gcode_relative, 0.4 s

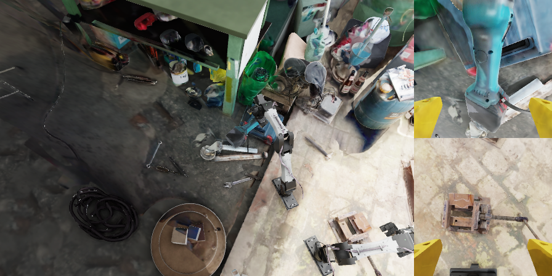R 271 -242 374, 44 0 -90, 3 -100 1, 94. L 23 706 198, 1 25 -97, 31 -92 -23, 94. Camera -633 -22 1775, 17 41 -90, 93 -38 0

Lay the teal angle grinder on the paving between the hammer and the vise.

T2 G91 G1 X-0.1 Y0.6 Z-0.2 A0.1 B0.0 C0.2 S94.0
